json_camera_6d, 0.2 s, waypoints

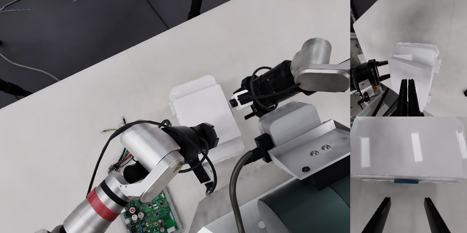R 206 -38 854, -47 33 82, -38 -91 16, 66. L 75 58 758, 50 -3 87, -79 41 46, 0. Camera 933, 0 -19 -98
{"right": {"position": [0.206, -0.038, 0.854], "rotation": [-0.798, 0.240, -0.552, -0.382, -0.911, 0.156], "gripper": 0.066}, "left": {"position": [0.075, 0.058, 0.758], "rotation": [0.369, 0.912, -0.178, -0.787, 0.408, 0.463], "gripper": 0.000}}

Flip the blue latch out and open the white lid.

{"right": {"position": [0.205, -0.034, 0.859], "rotation": [-0.808, 0.220, -0.547, -0.366, -0.914, 0.173], "gripper": 0.067}, "left": {"position": [0.078, 0.057, 0.759], "rotation": [0.368, 0.913, -0.178, -0.789, 0.408, 0.460], "gripper": 0.001}}
